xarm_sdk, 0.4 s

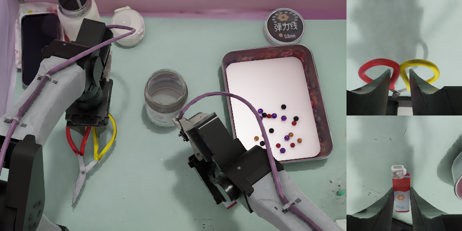R 144 -96 45, 20 17 -96, 59 -81 -2, 22. L 247 163 49, -2 4 -100, -3 -100 -4, 27. Camera -1 -12 954, 30 1 -95, 4 -100 0
right.set_servo_cartesian([144.1, -96.5, 44.6, -178.6, -15.2, 35.5])
right.set_gripper_position(213)
left.set_servo_cartesian([247.1, 162.7, 48.9, -177.8, 1.1, -1.9])
left.set_gripper_position(262)

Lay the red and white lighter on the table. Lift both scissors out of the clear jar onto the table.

right.set_servo_cartesian([140.8, -103.3, 25.8, -180.0, -14.7, 34.3])
right.set_gripper_position(80)
left.set_servo_cartesian([226.4, 162.7, 21.8, -179.6, 5.9, -2.3])
left.set_gripper_position(0)
